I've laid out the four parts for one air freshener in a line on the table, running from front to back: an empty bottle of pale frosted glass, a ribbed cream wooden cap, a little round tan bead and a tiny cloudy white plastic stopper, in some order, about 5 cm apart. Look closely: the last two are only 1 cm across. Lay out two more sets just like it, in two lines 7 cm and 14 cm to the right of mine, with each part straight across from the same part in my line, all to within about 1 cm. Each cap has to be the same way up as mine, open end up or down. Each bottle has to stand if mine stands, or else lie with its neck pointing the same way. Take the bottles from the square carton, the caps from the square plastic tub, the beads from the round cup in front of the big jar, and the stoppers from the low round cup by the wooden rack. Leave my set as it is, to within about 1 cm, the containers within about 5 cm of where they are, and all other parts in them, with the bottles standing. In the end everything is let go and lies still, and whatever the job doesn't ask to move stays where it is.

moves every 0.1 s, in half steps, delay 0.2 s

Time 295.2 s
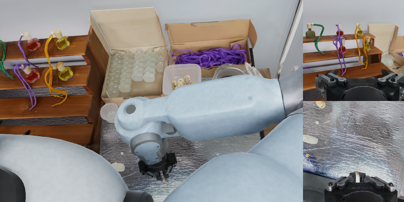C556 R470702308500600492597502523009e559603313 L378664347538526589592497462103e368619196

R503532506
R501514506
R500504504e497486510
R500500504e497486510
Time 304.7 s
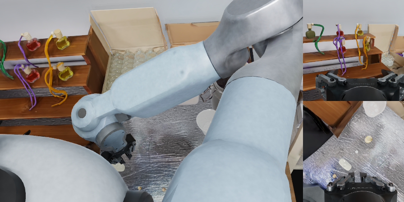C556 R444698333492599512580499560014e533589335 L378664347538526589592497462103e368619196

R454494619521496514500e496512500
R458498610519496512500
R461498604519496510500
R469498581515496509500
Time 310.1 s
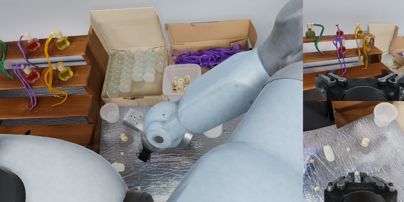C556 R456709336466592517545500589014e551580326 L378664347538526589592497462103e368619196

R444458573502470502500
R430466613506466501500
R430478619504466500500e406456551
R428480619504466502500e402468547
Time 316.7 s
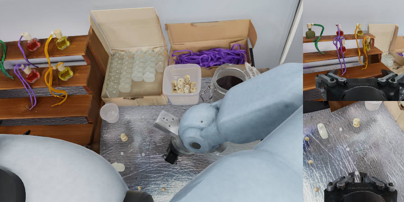C556 R473710334463591519545500589014e568579310 L378664347538526589592497462103e368619196

R504480498500500500512
R508462497498500500512
R513442529496508496508
R517434561495516492500
R517428597497520490500
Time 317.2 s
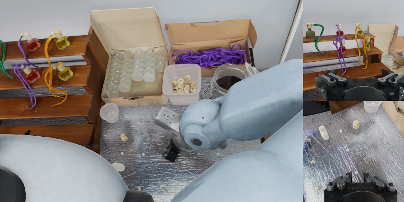C556 R475704335465592517547502588025e569575309 L378664347538526589592497462103e368619196

R520436607493524489500e469438531
R519436619495524488500e457434540
R525438620495524488500
R524440616495526488500
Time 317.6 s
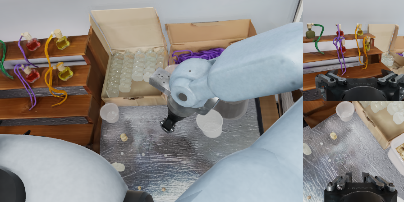C556 R478691354475595516561503579025e564565313 L378664347538526589592497462103e368619196

R523438618495526486500e433430542
R520456609495522488500e414422550
R525474604497520488500
R523510558497514492500
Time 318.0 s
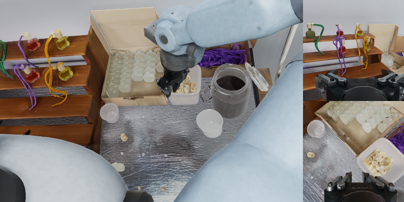C556 R482680376485598514574502567025e554554321 L378664347538526589592497462103e368619196

R512528523e458486522
R504528498e469488515
R506510497
R502498504
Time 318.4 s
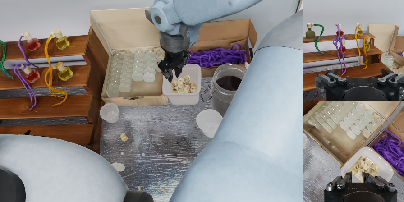C556 R484684382489599513578500562025e544549326 L378664347538526589592497462103e368619196

hold
hold
R498520502502500502500
R497542506504500504500
R496570502504500504500e476528524
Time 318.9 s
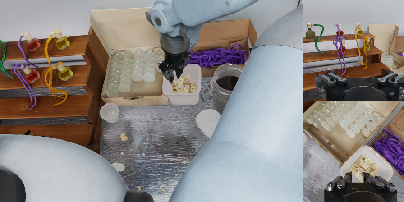C556 R484684384488598515578500562025e542550327 L378664347538526589592497462103e368619196

R495582507504500504500e466534529
R498564502
R500544502
R496530504
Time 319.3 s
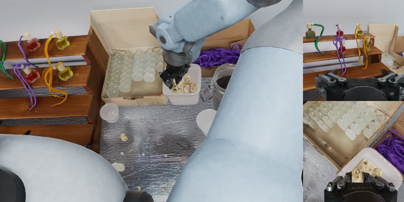C556 R483698385486597518578500562025e539555331 L378664347538526589592497462103e368619196

R494528503e477510514
R496516500e481502510
R500506500
R502502500500500500484
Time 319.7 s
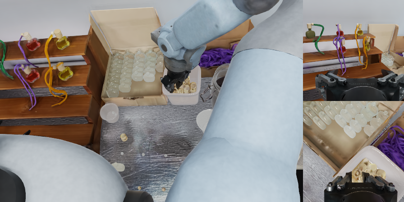C556 R482702386486597518578500562025e536558333 L378664347538526589592497462103e368619196

R500502500500500500484
R500502498500500500489
R500502498500500500494
R500502498500500500494
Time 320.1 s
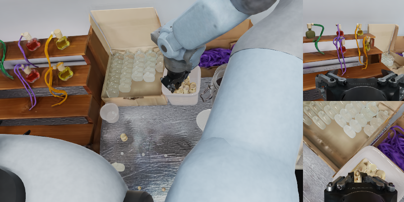C556 R482702386486597518578500562016e536557333 L378664347538526589592497462103e368619196

R500502498500500500494
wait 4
R502478496
R503458494
R506418497
R508392497
R501382484502494500490
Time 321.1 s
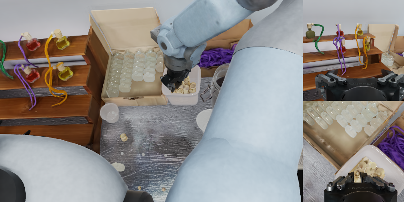C556 R483695384486598517578500562016e537551330 L378664347538526589592497462103e368619196

R497386464500488500490e503398447
R484456429500478500490e493434470
R480524407502468500490
R475570382496466500490
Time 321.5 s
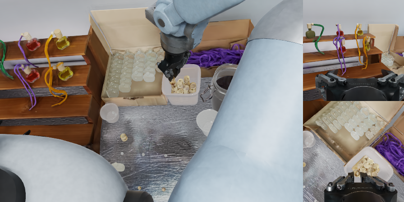C556 R482676379484597518573499568016e540539324 L378664347538526589592497462103e368619196

R474574388496468500490
R475576396498468498490
R473578396498468500490
R481578425498478500490
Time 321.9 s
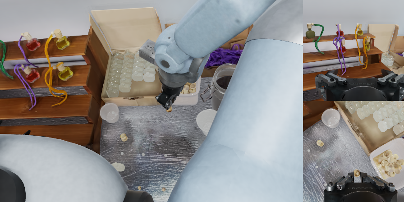C556 R477691357481597513554499584016e539542326 L378664347538526589592497462103e368619196

R492576455498490498490
R497554486e507558515
R500534500e516544505
R499514508
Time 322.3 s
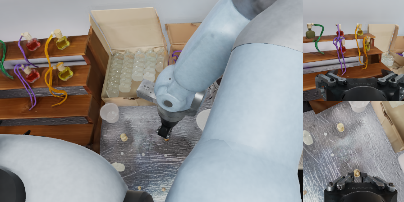C556 R475705345480598510544500590016e536552331 L378664347538526589592497462103e368619196

R501502508
R501498508
R501498506
R501498506
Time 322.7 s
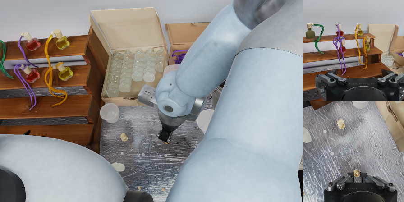C556 R474707346480597510545500589016e538556332 L378664347538526589592497462103e368619196

R501498506
R500498504
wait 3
R500498502500500500517
R500500502500500500517
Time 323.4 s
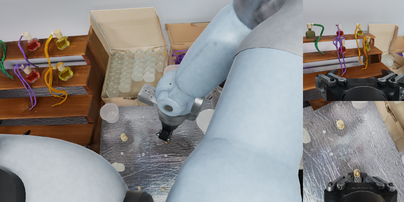C556 R474707346480597510545500589016e538556332 L378664347538526589592497462103e368619196

R500500500500500500513
hold
hold
hold
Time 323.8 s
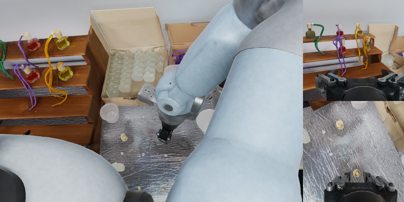C556 R475707346480597511545499589031e538555331 L378664347538526589592497462103e368619196

hold
R502480498
R504460498
R508428503500498500495
R512404505500496500495
R528410546499490494500e511422461
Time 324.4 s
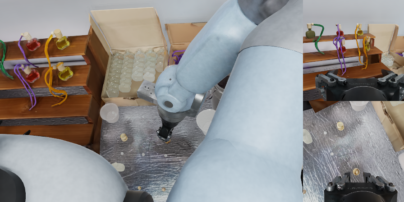C556 R476699346480598509544500590030e539549329 L378664347538526589592497462103e368619196

R541430577497482490500
R552454614499480486500
R557470623501478484500
R559478625501478484500
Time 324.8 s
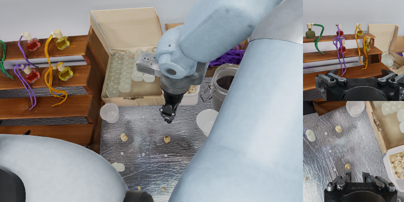C556 R482685357485599504533501594026e538538324 L378664347538526589592497462103e368619196

R557478625499480484500
R553482618499480484500
R550484612501480486500
R534504571501490492500e496538520
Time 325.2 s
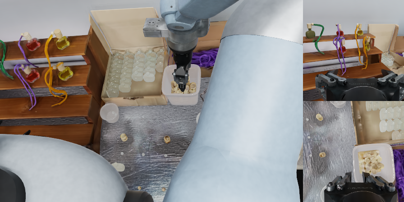C556 R493681380496600500516501599026e529537328 L378664347538526589592497462103e368619196

R517524537502498496500e515544515
R501524506
R498508502
hold
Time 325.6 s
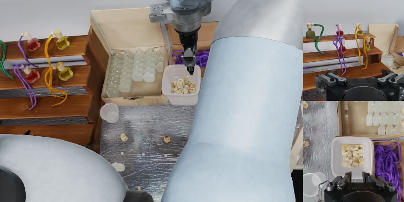C556 R498683389500600500512500599026e527542331 L378664347538526589592497462103e368619196

hold
hold
R494502497502488498500
R487504493502478496500
R475508486501462492500
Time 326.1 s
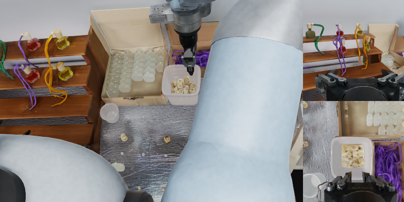C556 R498683389501600501509499600026e526543332 L378664347538526589592497462103e368619196

R472510484503452488500e489506507
R466512481503446488500e497512506
R460516476501446490500
R459522474499444490500
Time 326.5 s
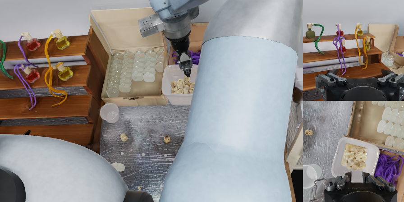C556 R493684388508600505476497597026e522542333 L378664347538526589592497462103e368619196

R464524477501444488500e487518511
R485548487501460490500e511550515
R485576487498476498500
R499568492498488498500
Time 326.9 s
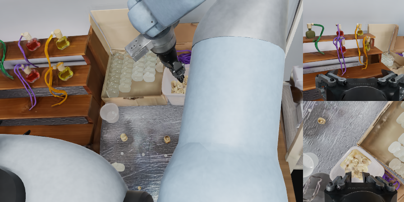C556 R487690385514598511442499581026e519546335 L378664347538526589592497462103e368619196

R504544500e523552508
R505530506e536550503
R500530500
R498516500
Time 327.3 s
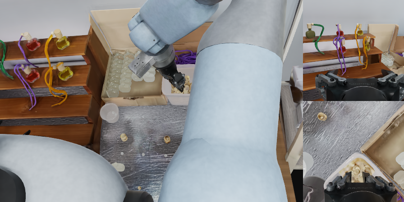C556 R488700385514598511437501578026e521556338 L378664347538526589592497462103e368619196

R502506500
R500502500500500502482e508506499
R500502500500500500482
R500502498500502500489
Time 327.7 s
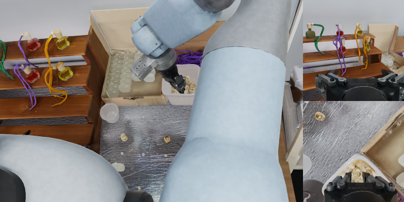C556 R487702385514598511437500578021e523560338 L378664347538526589592497462103e368619196

R500502498500500500494
R500502498500500500494
R500502498500500500494
hold
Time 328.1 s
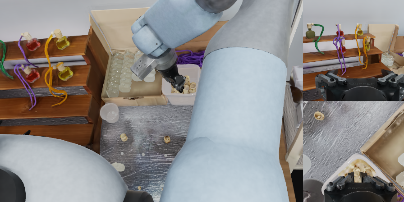C556 R488702385514598511438500578016e524559338 L378664347538526589592497462103e368619196

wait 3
R498478496
R498454496
R494410501e536454477
R492380503e547444470
R470382483502494502490
R457394466502486502490
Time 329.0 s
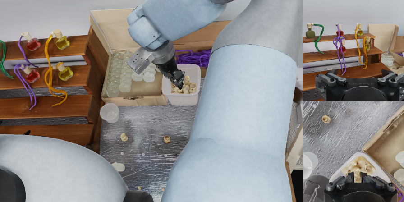C556 R487688383514598510438501578016e528552335 L378664347538526589592497462103e368619196

R442466433500476500490
R434530418500470500490e495524510
R429568398498466498490e488556525
R427572398496468500490
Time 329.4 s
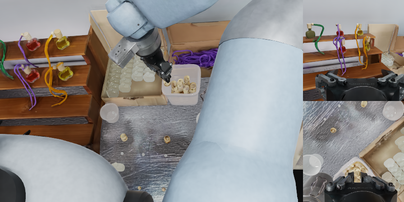C556 R476680373512598514427500568016e529546333 L378664347538526589592497462103e368619196

R425570402498468500490
R431570408498470500490
R454574430498478500490e476582522
R474578458500486500490e493594517
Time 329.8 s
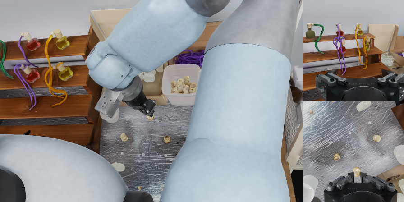C556 R461694353508598515413500550016e523558338 L378664347538526589592497462103e368619196

R488560479
R496536496
R501514510e508526499
R503504506e510518499
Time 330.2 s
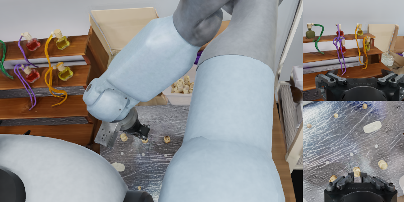C556 R458706347507599515410500544016e520571340 L378664347538526589592497462103e368619196

R500498504
R500498504
R500498504
R503498506
